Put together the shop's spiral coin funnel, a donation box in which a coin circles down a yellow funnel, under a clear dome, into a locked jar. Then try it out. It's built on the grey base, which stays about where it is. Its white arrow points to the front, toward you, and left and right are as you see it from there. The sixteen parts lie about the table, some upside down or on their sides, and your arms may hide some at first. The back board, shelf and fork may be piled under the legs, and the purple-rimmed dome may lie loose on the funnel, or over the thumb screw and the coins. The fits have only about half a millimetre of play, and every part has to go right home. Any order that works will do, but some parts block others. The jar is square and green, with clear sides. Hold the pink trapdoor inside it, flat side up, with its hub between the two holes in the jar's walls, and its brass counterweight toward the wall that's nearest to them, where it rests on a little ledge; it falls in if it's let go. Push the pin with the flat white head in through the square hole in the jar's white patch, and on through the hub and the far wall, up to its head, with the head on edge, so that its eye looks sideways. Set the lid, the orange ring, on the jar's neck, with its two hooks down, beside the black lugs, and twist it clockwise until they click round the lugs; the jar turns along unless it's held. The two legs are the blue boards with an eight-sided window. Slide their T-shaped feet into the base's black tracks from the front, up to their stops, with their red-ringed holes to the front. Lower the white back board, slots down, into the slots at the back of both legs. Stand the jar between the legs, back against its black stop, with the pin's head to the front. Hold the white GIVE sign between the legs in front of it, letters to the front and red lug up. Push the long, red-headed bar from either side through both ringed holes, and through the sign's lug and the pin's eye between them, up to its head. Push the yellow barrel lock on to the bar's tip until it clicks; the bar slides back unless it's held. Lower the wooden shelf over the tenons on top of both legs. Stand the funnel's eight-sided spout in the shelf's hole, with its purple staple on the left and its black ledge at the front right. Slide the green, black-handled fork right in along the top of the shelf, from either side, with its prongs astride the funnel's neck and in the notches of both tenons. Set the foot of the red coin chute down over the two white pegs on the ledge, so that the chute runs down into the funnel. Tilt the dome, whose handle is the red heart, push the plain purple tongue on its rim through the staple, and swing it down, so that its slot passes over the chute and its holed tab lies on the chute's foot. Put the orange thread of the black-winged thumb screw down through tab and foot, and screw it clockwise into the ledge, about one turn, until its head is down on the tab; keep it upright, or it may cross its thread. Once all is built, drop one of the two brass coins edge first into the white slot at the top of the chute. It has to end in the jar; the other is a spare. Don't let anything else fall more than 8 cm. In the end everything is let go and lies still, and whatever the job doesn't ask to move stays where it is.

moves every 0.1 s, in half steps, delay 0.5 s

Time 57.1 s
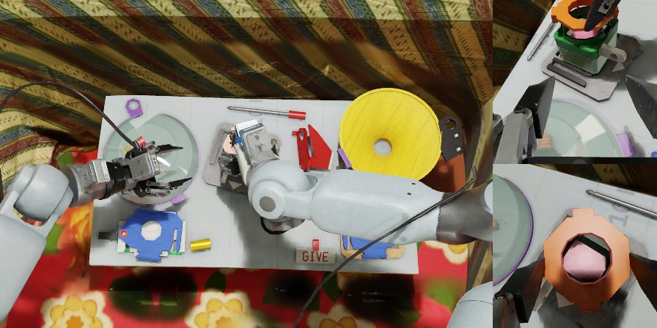C575 R496808341479584550594502535073e594711284 L470800334575556534532514406061e381740224

R496504504496500496490
R498504502491500495490
R498502504489498495490
R498502504489500495490
R498504504492500497490
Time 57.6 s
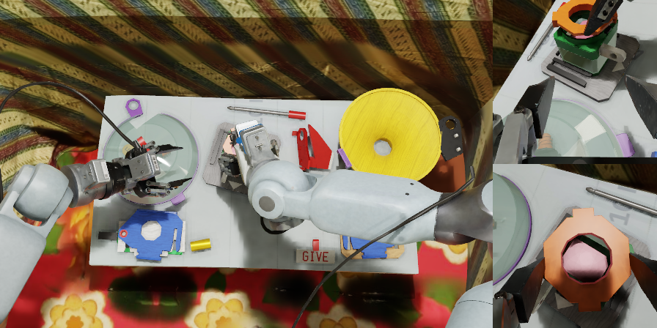C575 R496810341479584550594502535073e593711284 L470800334575556534532514406061e381740224

R500506502492500497490
R500504500494500499490
hold
hold
hold
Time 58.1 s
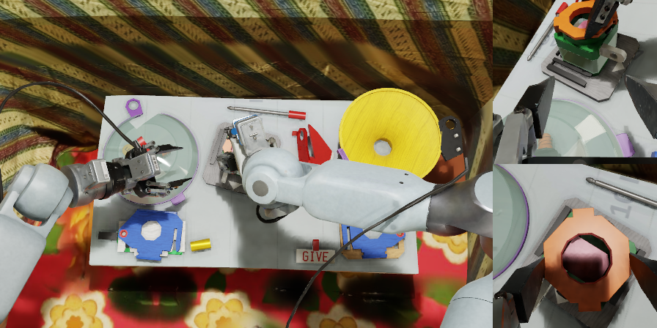C575 R496811341482589543594502535073e590711286 L470800334575556534532514406061e381740224

R500502500500512500490
R500502500500526500490
R500502500500534500490
R500502500500534500490
R500502500502534500490
R500502500502534500490
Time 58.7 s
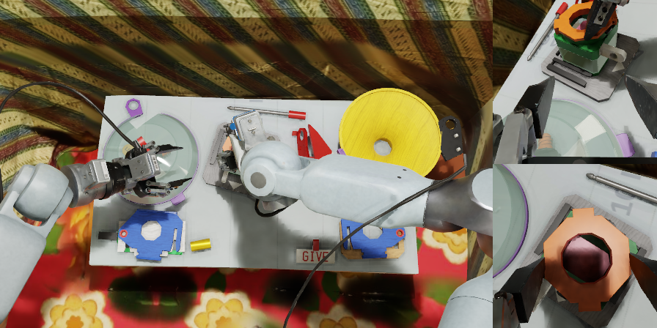C575 R496811341484590540594502533073e589711287 L470800334575556534532514406061e381740224

R500502500500530500490
R500502500500528500490
R500502502500524500490
R500502500500520500490
R500500502500520500490
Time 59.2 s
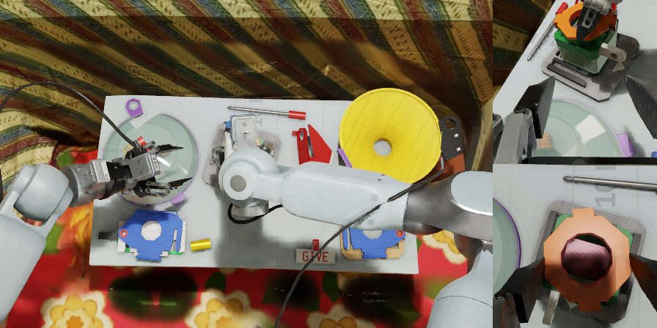C575 R495811341496590544600502505073e583716287 L470800334575556534532514406061e381740224

R500500502500520500490
R500502502500518500490e477490512
R500502502500518500490e477484516
R502500502500510498490
hold
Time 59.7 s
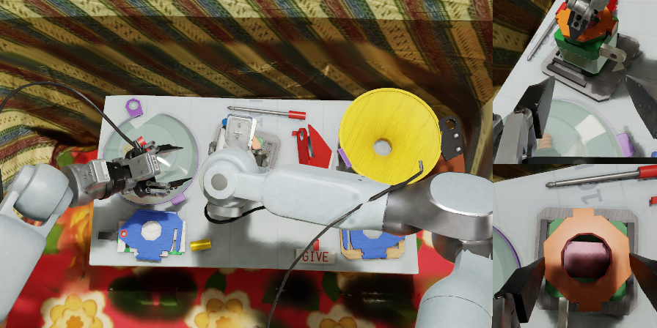C575 R495811341506590544598502483073e576720288 L470800334575556534532514406061e381740224

hold
hold
R502502502500502500514
R502502502500500500513
R502500500500500500511
